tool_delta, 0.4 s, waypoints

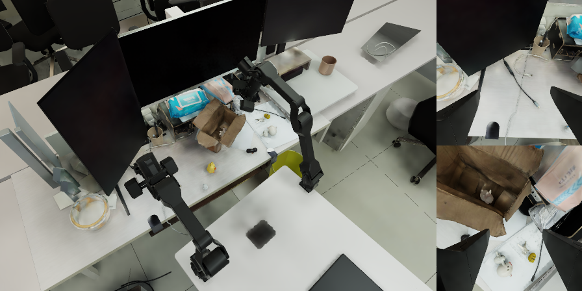R 117 984 947, -28 94 20, 13 -17 98, 64. L -262 930 527, -45 66 60, 80 -2 61, 85. Camera 1230, 0 82 57, 100 0 0

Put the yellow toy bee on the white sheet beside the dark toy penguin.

R397570588510475500501 L500500500
